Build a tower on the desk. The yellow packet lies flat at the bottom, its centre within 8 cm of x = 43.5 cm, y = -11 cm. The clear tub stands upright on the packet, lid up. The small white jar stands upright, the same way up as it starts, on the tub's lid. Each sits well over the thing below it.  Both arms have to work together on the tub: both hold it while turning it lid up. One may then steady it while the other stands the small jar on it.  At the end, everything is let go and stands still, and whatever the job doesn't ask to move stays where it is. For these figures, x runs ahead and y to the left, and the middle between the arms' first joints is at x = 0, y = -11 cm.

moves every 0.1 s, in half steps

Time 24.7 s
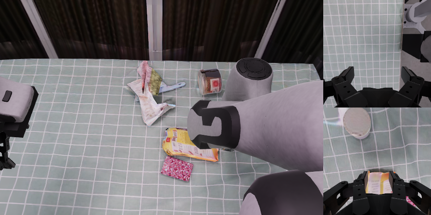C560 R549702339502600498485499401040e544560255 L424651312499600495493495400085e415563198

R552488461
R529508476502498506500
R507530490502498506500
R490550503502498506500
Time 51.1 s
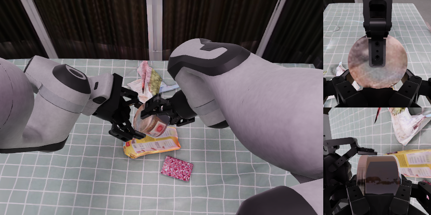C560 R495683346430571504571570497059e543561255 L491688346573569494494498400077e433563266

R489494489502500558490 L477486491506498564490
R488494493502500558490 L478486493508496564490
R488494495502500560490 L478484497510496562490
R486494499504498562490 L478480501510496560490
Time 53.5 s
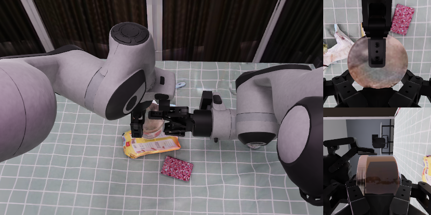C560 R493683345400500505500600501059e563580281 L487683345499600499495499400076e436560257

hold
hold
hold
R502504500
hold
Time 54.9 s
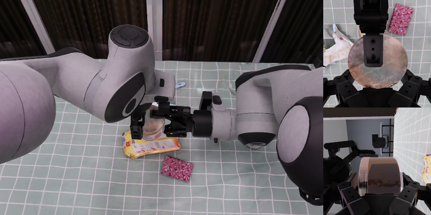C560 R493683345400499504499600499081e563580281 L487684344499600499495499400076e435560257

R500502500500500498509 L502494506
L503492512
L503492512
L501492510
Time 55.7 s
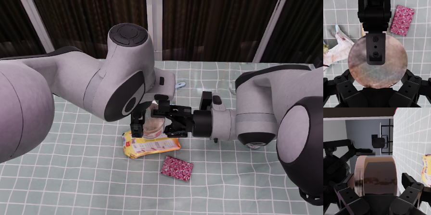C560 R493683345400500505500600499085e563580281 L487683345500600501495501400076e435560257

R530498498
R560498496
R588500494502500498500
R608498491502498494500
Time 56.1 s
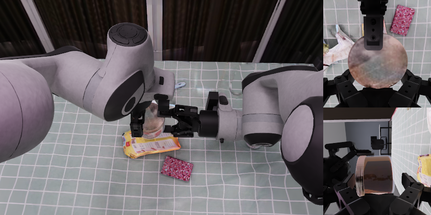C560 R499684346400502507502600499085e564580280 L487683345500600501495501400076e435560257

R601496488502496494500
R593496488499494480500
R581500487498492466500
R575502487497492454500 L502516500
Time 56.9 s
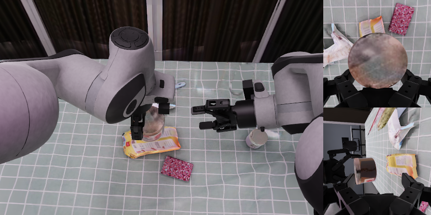C560 R525686348408537507537593498085e562571270 L487687344499600499496499400076e437561258

R574514473494494444500 L502590508
R576516471494496444500 L501590508
R576518471494496444500 L501584508
R576518471494496444500 L501574508
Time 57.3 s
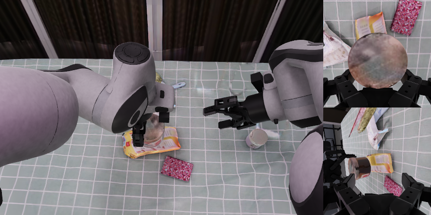C560 R537688349421561506561579497085e558566264 L487698344499600498496498400076e441564263

R576516473493496444500 L502564508
R578516473493496444500 L502552508
R579516475493496444500 L502544508
R579518475494496444500 L501532508
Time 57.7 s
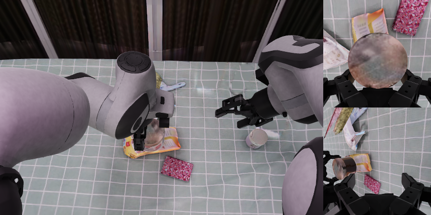C560 R549690349442581505581559495085e554563259 L487704344499600498496498400076e444566266

R579518475494496444500 L501522508
R578518473493496444500 L501516508
R580516473493496444500 L502514508
R557512474494496462500 L502514508
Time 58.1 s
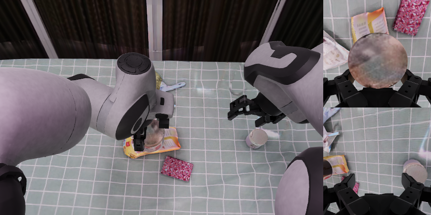C560 R560692349466594503594534495085e552562257 L487705344499600498496498400076e445567267

R553512475496498464500 L502514508
R552514473494496466500 L500514506
R554514473494498464500 L498512502
R538512474494498474500 L498508500
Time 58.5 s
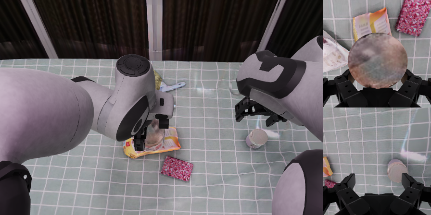C560 R567693349481598502598519494085e551562257 L487706345500600500495500400076e445567267

R533510476495498478500
R530508474495496480500
R532508474495496480500
R530508474495496480500
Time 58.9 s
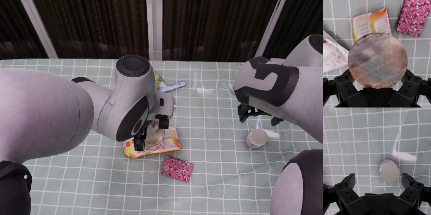C560 R570693349489599502599511494085e551562257 L487706345500600500495500400076e445567267

R528510474495498480500
R529510476495498480500
R527510476495498482500
R523510477495498486500
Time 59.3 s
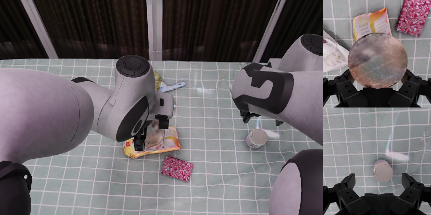C560 R573693349496600501600504494085e551562257 L487706345500600500495500400076e445567267

R516510475495496490500
R512510475496496492500
R510508475496496494500
R510508475496498494500
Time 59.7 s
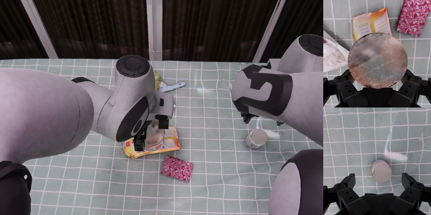C560 R574694349498600501600502494085e551562257 L487706345500600500495500400076e445567267

R510508475496498494500
R509506479
R505502486
R501498492
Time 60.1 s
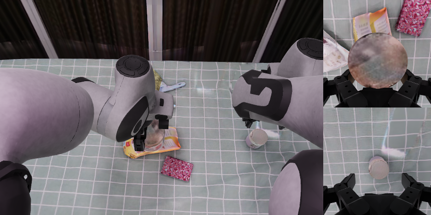C560 R575695346500600499600500495085e551561256 L487706345500600500495500400076e445567267

R500496498
hold
hold
hold
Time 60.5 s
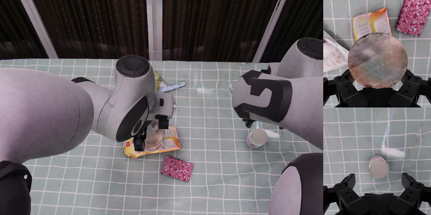C560 R575694346500600500600500495085e550561256 L487706345500600500495500400076e445567267

hold
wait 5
R500522498 L500500500500500500514
R502542498 L500500500500500500509
R502560498 L500500500500500500509
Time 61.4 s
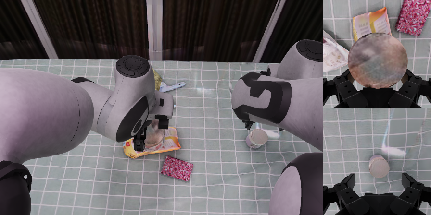C560 R575696345500600500600500495085e551561256 L487706345500600500495500400081e445567267

R504574500 L500500500500500500507
R504582502 L502498502
R506586504 L504496504
R506582506 L484488505
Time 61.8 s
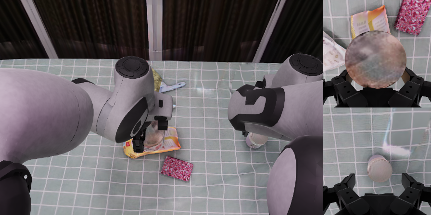C560 R575705344501600500600499495085e552564261 L486707344500600499495499400085e445567267

R506576506 L464480506
R506554508 L444458507
R507536510 L432436504
R507520512 L432420496
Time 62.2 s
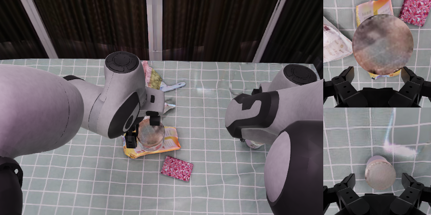C560 R575712343501600499600499495085e553567266 L480704347500600500496500400085e442566267

R507510514 L425412485
R507508514 L416414477
R507508514 L408420474
R507510512 L426440475
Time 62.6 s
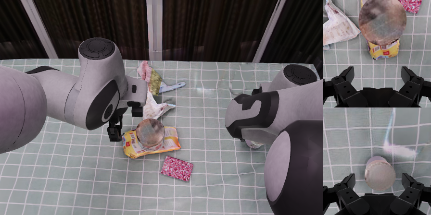C560 R575712343501600499600499495085e553567267 L470695348502600500497500400085e434561261

R505510512 L424446473
R503510510 L420450471
R501508508 L412452471498504504500
R498504506 L424456473
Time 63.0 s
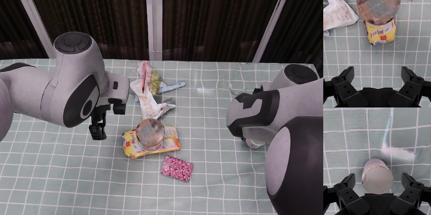C560 R576713345501600499600499494085e554568268 L460690346501600500496500400085e428558256

R496500502 L430456474
R496498500 L440460476
R498496498 L446464475
R498496498 L450468477
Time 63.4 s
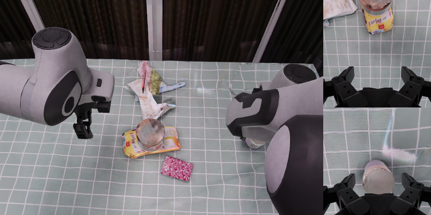C560 R576714345501600499600499495085e554568269 L452686345502600500496500400085e423557252

R500496498 L457470479
R498496498 L461472478
R498496498 L465474480
R498496498 L467476480
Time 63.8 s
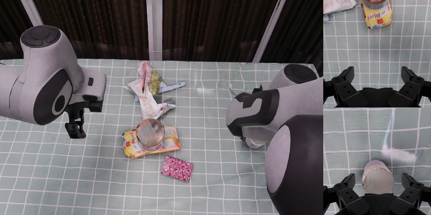C560 R576714345501600499600499495085e554568269 L449684345502600500496500400085e421556250

R498496498 L469476480
R498496498 L467476480
R498496498 L473478482
R498496498 L477480483
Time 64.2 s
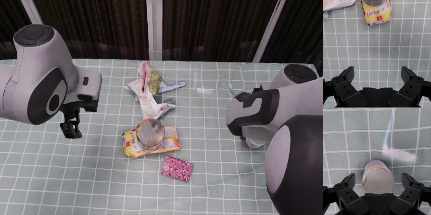C560 R576714345500600499600500495085e554568269 L446683344502600500496500400085e420556249

R500496498 L481482483
R500496498 L485484483
R500496498 L485484483
R500496496 L485484483
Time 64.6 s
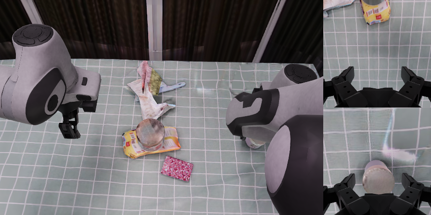C560 R576714345500600500600500495085e554568269 L445683344501600500495500400085e419556248

R500496496 L487486485
R500496496 L493488488
R500498496 L498494494
R500500494
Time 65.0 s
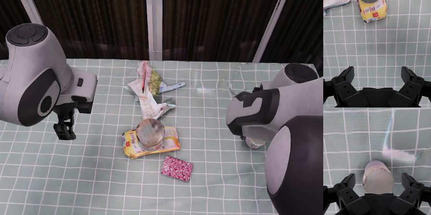C560 R576713346500600500600500495085e554568268 L444681342501600500494500400085e417555245

R498500494 L502502502
R498500494 L502504504
R500500494 L504504504
R500500496 L504504504
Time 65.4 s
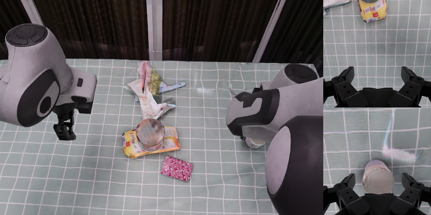C560 R575713345500600500600500495085e554568268 L444681342501600500495500400085e417555245

L504504504
L502504504
L500504504
L500504504
L498504504
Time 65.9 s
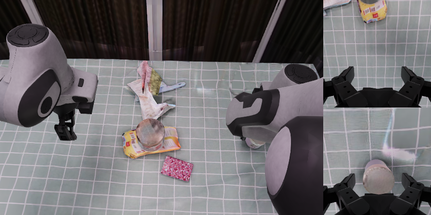C560 R575713345500600500600500495085e554568268 L444681342501600500495500400085e417555245

R500500498500500500460 L498504504
R500500498500500500460 L498504504
R500500500500500500460 L498504504
R500500500500500500460 L498504504
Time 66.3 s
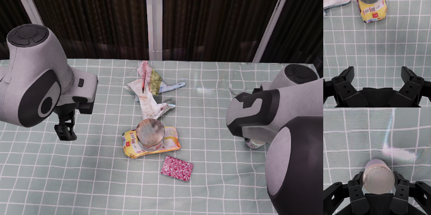C560 R575713345500600500600500495052e554568268 L444681342500600500495500400085e417555245

R500500500500500500460 L500502506
R500502500500500500460 L500502506
R500500500500500500460 L500500506
R500500502500500500460 L500500506
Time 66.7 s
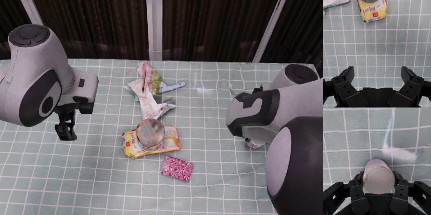C560 R575713345500600500600500495050e554568268 L444681342500600499495499400085e417556246

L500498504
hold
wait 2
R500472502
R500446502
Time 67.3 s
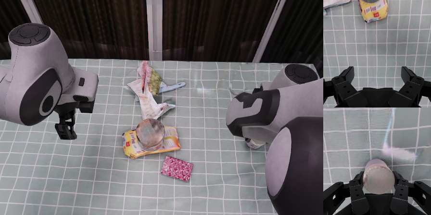C560 R575712345500600499600500495050e553567266 L444681342500600500495500400085e417556246

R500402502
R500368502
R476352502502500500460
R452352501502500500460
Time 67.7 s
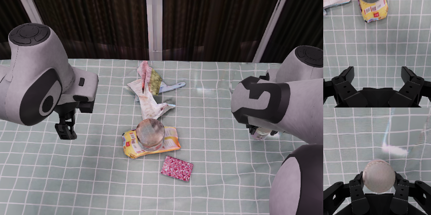C560 R574696345499600499600501495049e551562257 L444681342500600500495500400085e417556246

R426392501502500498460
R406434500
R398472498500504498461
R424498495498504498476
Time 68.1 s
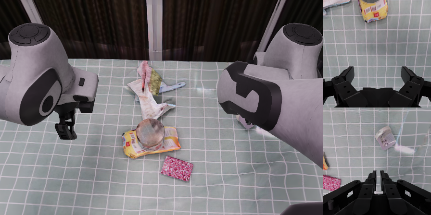C560 R561683345499600500600501497005e546558246 L444681342500600500495500400085e417556246

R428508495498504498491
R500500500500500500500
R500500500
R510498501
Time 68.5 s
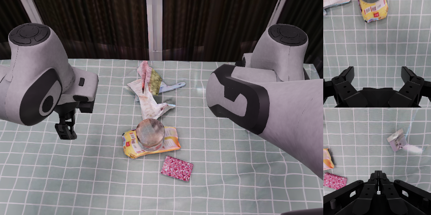C560 R557683345499600500600501498001e545557246 L444681342500600500495500400085e417556246

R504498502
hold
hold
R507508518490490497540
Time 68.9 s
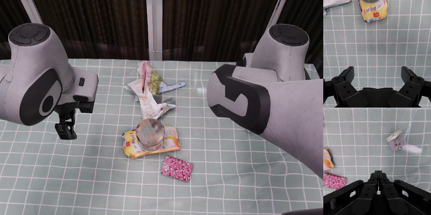C560 R557683345499600499600501498001e545558246 L444681342500600500495500400085e417556246

R514518531482480495540
R523526549471470492540
R530538568467464488540
R535550582465462484540
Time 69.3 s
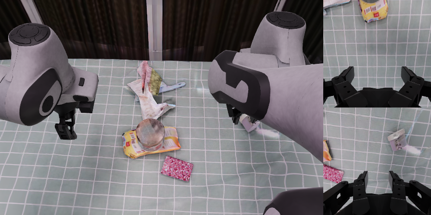C560 R559683347501599489599500511046e546560252 L444681342500600500495500400085e417556246

R537560586463462484540
R537564586463462484533
R539562586463462484521
R532548570473472486508
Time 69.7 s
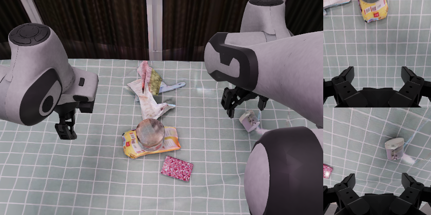C560 R562688355508596473596500529085e548567268 L444681342500600500495500400085e417556246

R532542566475474486500
R532536560477474485500
R532530556479474485500
R527526548485482487500
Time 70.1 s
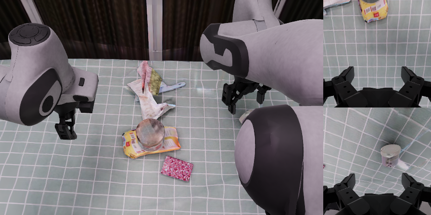C560 R564691360514593465592501540085e548574277 L444681342500600500495500400085e417556246

R527528544487484487500
R528528538487486487500
R528526538487484487500
R528526538487484487500
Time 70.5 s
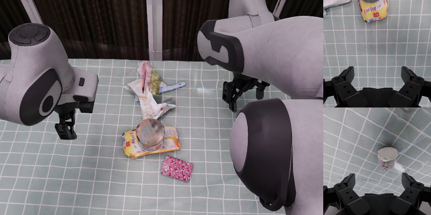C560 R565693363517591461589502545085e548578282 L444681342500600500495500400085e417556246

R526526538487484487500
R526528538487486487500
R524526535489488487500
R524524531493490488500
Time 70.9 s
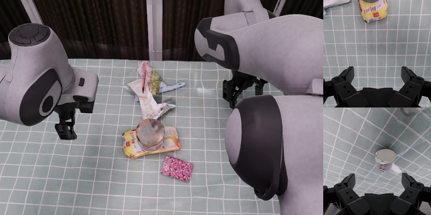C560 R565694365520589458587503549085e548582285 L444681342500600499495499400085e417556246

R524520527495494488500
R523516523495494488500
R523514521497496488500
R521514519497496488500
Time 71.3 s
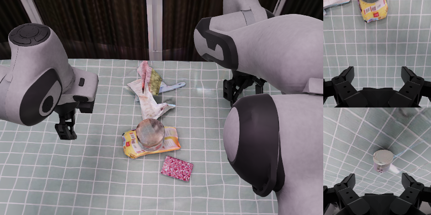C560 R567695366523588458586502551085e548583287 L444681342500600499495499400085e417556246

R517516517497498490500
R511512513498500494500
R505508510
R502500506
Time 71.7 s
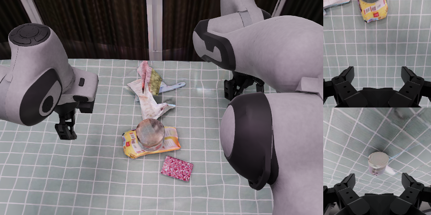C560 R568697368525586457585501552085e548587290 L444681342500600499495499400085e417556246

R500494502
R500492498
R498494496
R498496494
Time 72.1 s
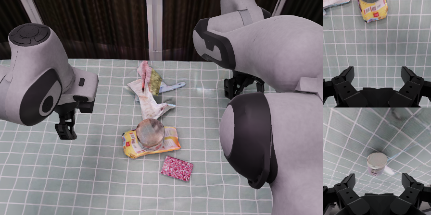C560 R569697369526586457586500551085e548587290 L444681342500600500495500400085e417556246

R498496494
R498496494
R498496494
R500496494
R500496494
R501516490502498500500
R503536488
R505556486502496500500
R507568488
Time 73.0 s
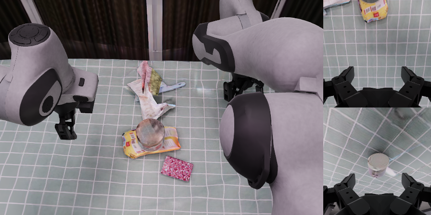C560 R568700367526586457585500552085e548587290 L444681342500600500495500400085e417556246

R507558492
R510558493
R512554497
R512552497
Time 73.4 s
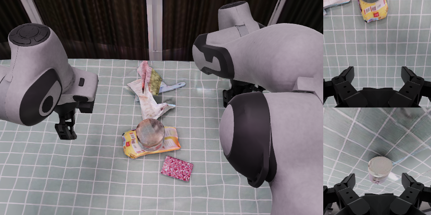C560 R569706365527586457585500553085e548588291 L444681342500600500495500400085e417556246

R512548499
R512544499
R510540501
R510540501
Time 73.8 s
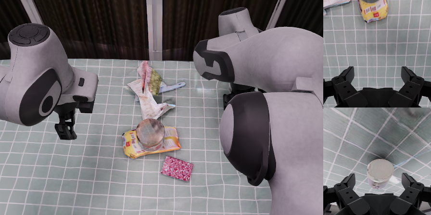C560 R570709364527586457585500553085e548589291 L444681342500600500495500400085e417556246

R510540501
R510540501
R510536501
R508530503
